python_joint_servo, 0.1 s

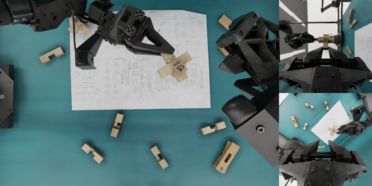R joints -10 -16 4 4 86 -57, 35 -142 328, -3 28 -96, 66 73 19, 35. L joints 30 20 20 -110 68 -136, 95 -46 233, -50 -87 0, 0 0 -100, 18. Camera -4 6 698, 2 0 -100, 1 -100 0
right.servo_j([-0.167, -0.274, 0.073, 0.074, 1.493, -1.000])
right.gripper.move(0.035)
left.servo_j([0.528, 0.340, 0.355, -1.926, 1.185, -2.378])
left.gripper.move(0.018)

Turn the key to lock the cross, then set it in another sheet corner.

right.servo_j([-0.289, -0.069, -0.028, 0.233, 1.437, -0.875])
right.gripper.move(0.036)
left.gripper.move(0.000)
